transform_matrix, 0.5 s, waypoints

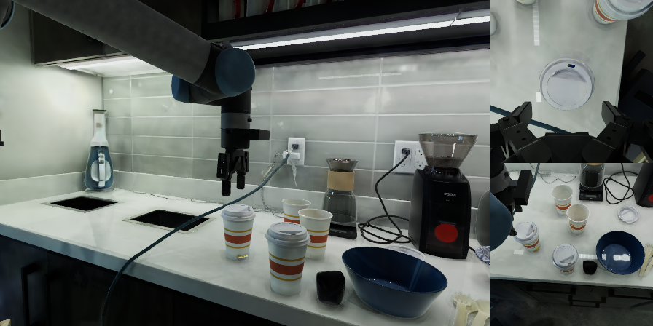R 566 141 175, 0 0 -100, -80 -60 1, 85. Camera 253 -410 308, 53 84 -10, 85 -53 3
matrix: 0.596 -0.803 -0.004 0.566 -0.803 -0.596 -0.004 0.141 0.001 0.005 -1.000 0.175; gripper: 0.085

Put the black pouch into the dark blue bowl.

matrix: 0.612 -0.791 -0.001 0.571 -0.791 -0.612 -0.004 0.123 0.002 0.003 -1.000 0.179
